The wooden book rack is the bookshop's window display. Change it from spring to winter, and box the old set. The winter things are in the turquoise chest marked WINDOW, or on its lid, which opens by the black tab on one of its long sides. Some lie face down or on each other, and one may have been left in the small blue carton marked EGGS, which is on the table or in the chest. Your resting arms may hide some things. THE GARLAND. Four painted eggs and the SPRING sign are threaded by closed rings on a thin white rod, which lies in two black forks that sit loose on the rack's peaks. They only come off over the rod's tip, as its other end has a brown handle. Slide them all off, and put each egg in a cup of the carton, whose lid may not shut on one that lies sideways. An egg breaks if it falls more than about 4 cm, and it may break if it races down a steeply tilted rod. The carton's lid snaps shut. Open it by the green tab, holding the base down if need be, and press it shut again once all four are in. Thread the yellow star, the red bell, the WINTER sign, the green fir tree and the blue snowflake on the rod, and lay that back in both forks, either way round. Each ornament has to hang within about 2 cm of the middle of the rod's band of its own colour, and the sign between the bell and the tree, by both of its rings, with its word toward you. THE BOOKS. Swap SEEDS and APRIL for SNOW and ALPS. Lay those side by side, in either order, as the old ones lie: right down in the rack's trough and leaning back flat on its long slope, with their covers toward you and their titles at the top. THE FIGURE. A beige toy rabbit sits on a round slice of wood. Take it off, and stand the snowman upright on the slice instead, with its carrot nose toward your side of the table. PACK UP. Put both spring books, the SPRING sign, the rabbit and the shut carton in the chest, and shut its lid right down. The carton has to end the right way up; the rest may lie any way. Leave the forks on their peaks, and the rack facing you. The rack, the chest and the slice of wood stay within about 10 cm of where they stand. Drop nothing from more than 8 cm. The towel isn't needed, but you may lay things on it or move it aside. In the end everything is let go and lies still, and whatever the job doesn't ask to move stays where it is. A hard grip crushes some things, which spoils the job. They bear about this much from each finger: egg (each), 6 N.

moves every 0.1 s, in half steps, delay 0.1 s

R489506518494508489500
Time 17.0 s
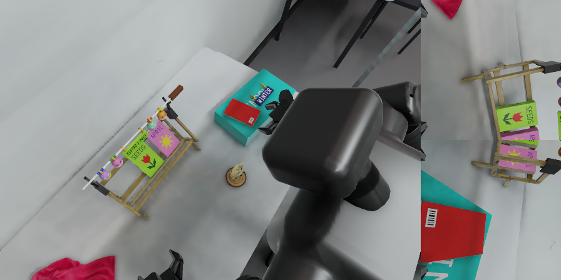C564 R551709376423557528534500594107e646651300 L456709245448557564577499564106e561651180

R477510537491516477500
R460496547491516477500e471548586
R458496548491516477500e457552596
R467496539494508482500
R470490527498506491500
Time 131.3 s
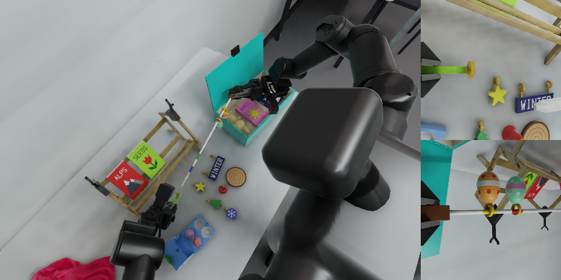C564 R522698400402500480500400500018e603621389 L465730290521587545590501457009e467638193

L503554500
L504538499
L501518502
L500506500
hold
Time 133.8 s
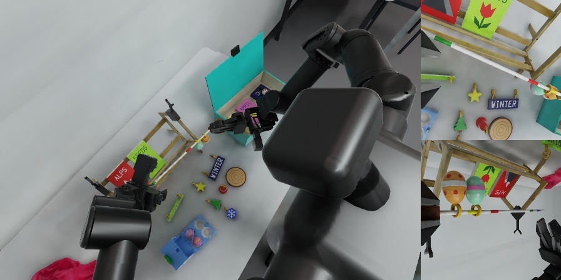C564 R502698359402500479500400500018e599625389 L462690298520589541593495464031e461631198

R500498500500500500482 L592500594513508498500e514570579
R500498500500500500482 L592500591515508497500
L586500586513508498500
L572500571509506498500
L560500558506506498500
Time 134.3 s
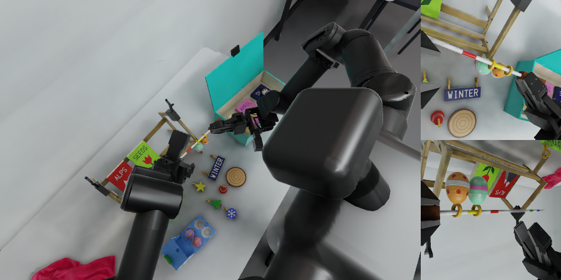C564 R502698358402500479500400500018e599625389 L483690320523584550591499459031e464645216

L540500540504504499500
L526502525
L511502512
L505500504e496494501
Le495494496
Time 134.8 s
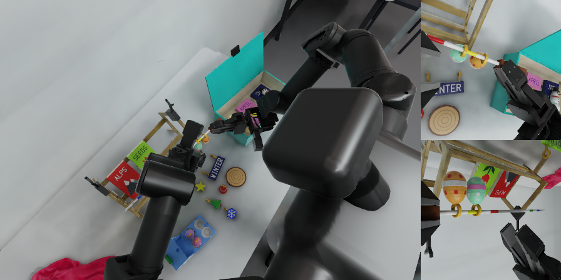C564 R502698359402500479500400500018e600625389 L490691328525582551590500457031e467650225

L496498501
hold
hold
hold
hold
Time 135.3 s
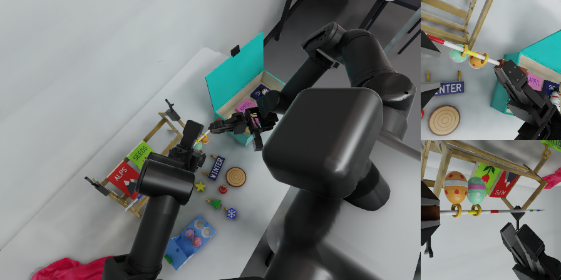C564 R502698359402500479500400500018e599625389 L490690328525582551590500457031e466649226

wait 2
R497500490500490500490 L506500511
R496500481500482500490 L512500523
R494502482500480500490 L515500524
R495502479502480499490 L510500520
R495500479502478499490 L503500510
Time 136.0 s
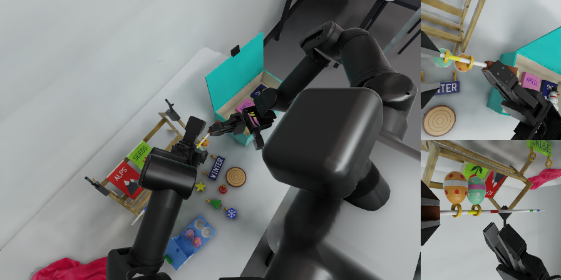C564 R502698355405500467500400500018e597625389 L492691332525582551590499457031e467649229

R496500478500478500490 L501498504e492490499
R495502484501482502490 Le489488496
R497502485500484500490 L496498501
R498502491500492500490
hold
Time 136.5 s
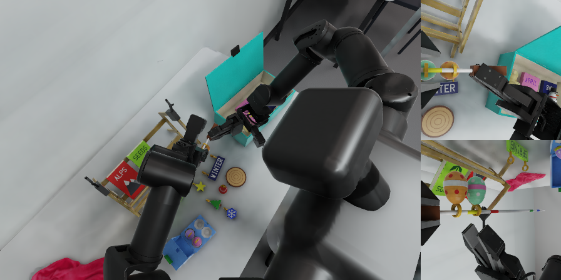C564 R501698350412500452500400500018e592624389 L492690333525582551590500457031e466648230

hold
hold
hold
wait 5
L500526500
L500552500
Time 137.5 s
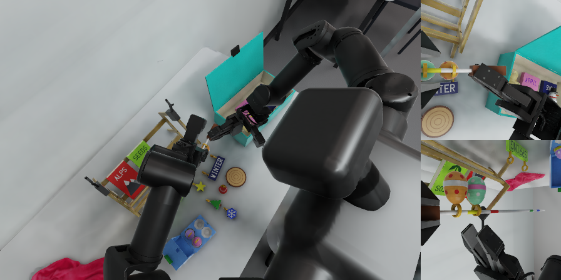C564 R501698350412500452500400500018e591624389 L492691333525582552590500456031e466648230

L500556493
L500544493
L499524498500500500488
L500512497500500500488
L500504500500500500492
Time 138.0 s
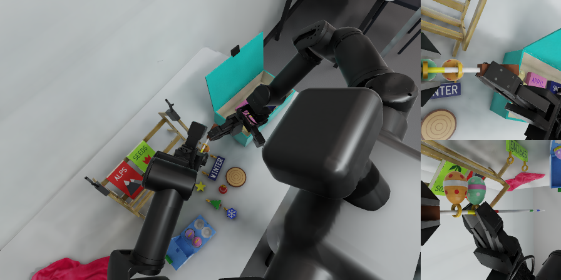C564 R501698350412500452500400500018e592624389 L493700333525582552590500456024e467650227

hold
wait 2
R509498518 L493498488
R518498539 L488496477
R522500553 L475496456
R523500555 L470498443
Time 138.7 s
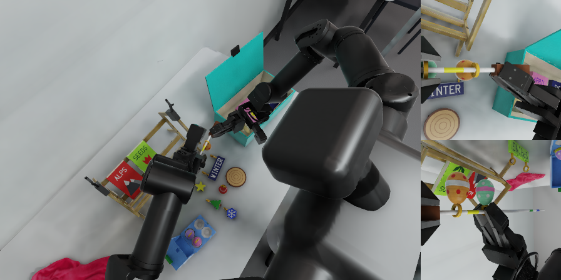C564 R503698354412500452500400501018e593623390 L491700329525582552590500456021e466649224

R523500555 L467500435
R523500555 L467502435
R523500555 L467502435
R523500555 L467500435
R525500554 L467500435
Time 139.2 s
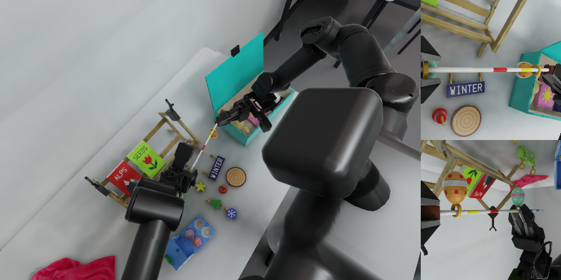C564 R509698367412499452500400501018e595622390 L483699314525582552590500456021e465643206

R524500557 L467502435
R525502554 L469502434
R524502552 L469502434
R517502540 L469502434
R511502529 L466502433e521464440
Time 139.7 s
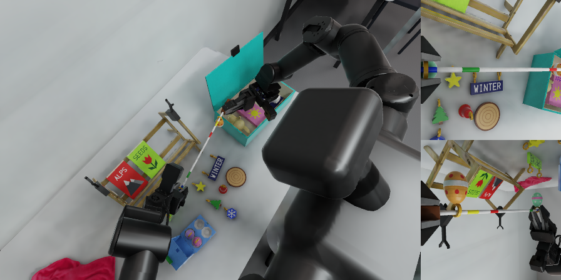C564 R516698380412499452501400500018e594622390 L476699298525582552590500456021e466633190

R507502512 L467502435e521464445
R504502505 L471502437
L479502451
L483502463
L507512465
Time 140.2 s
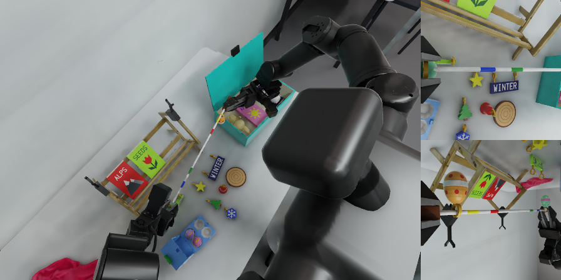C564 R517698383412500452500400500018e594622390 L469699284525582552590500456021e470624178

L522522459
L558548460
L583568464500500500500
L598578475
L595578484
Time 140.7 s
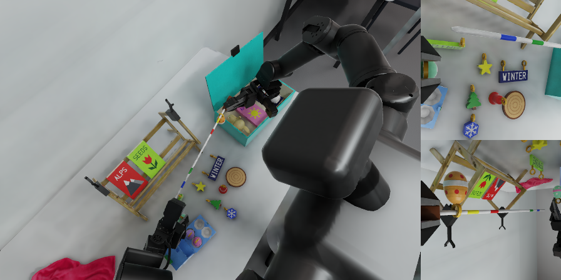C564 R517698383412500452500400500018e594622390 L479710276523582553590503457021e473622174

Re510506497 L568578497
Re512506499 L540580498
L517568500
L510554500e519540509
L503538500e516530505
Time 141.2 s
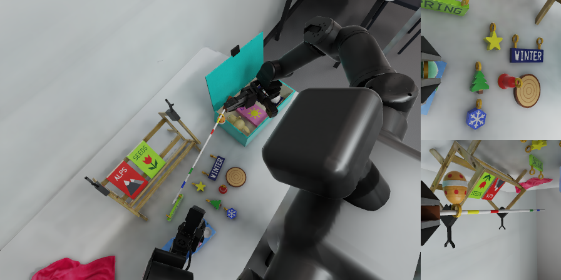C564 R517698383412500452500400500018e595623390 L491728275524582552590501456021e476633176

L504528499
L503514500
L503504500
hold
hold
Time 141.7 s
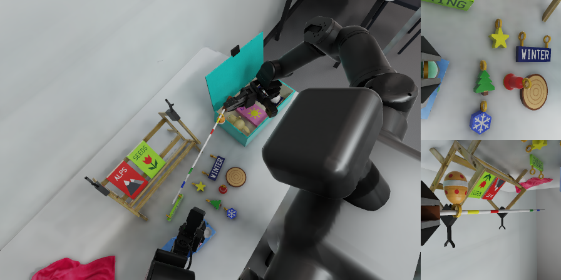C564 R517698383412500452500400500018e595623390 L491733275524582552590501457021e478637177

hold
R488500474 L500498500501500502511
R476500451 L500498500501500502511
R466494431 L499472496500500500508
R464494427 L496446495
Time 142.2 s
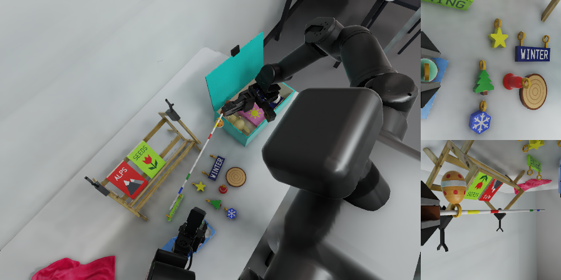C564 R514699377412501452499400499018e596623390 L491732275524582552590501456030e478637177

R463494423 L493418520
R465496422 L493400545
R463496420 L496388572
R462496418 L496388582
R466496423 L499392600
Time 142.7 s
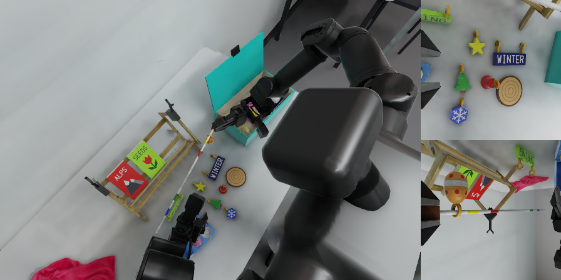C564 R504698358412501453500400499018e595624389 L492711283525583551590499457031e474634180

R469496428 L498398608e478570595
R476496448 L501416623507502502500e479578627
R484496462 L507432634
R493498483 L506458637504500499500
R498498491 L508478638
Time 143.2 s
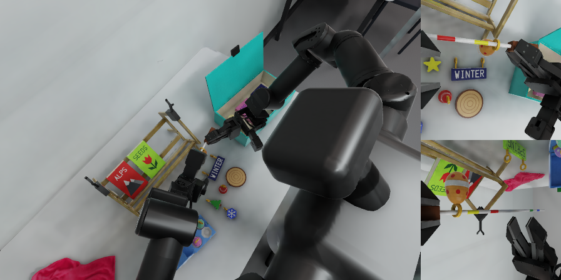C564 R498698345412500452500400499018e592626389 L493693311524582551590500457031e469648206

L508490618
L506492600500502500500
L503494568
L502494546
L498498521e493488520
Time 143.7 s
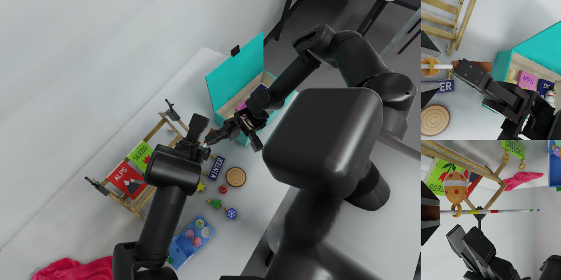C564 R498698345412500452500400500018e592627389 L495691335526582552590499456031e469651232

L498498507e490488507
L493498500
L496498501
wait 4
L499526498
L498550497
